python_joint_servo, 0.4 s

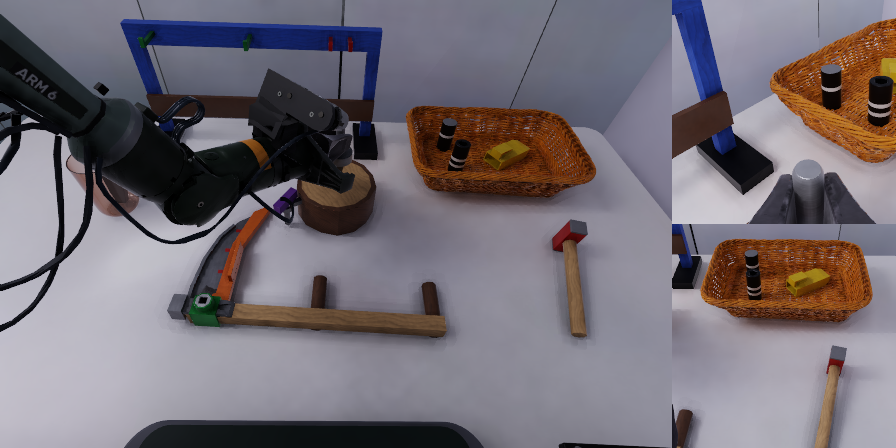R joints -6 -2 -28 6 63 -8, 109 -299 274, 87 -1 -50, 0 -100 2, 100. L joints -35 119 -50 8 -52 -2, 391 -31 141, 69 -69 -24, -70 -71 0, 12. Camera -19 -18 439, 65 -3 -76, 0 -100 3
right.servo_j([-0.106, -0.034, -0.486, 0.104, 1.099, -0.134])
right.gripper.move(0.100)
left.servo_j([-0.619, 2.072, -0.865, 0.147, -0.901, -0.030])
left.gripper.move(0.012)

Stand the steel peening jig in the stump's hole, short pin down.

left.servo_j([-0.610, 2.123, -0.878, 0.147, -0.914, -0.022])
left.gripper.move(0.000)
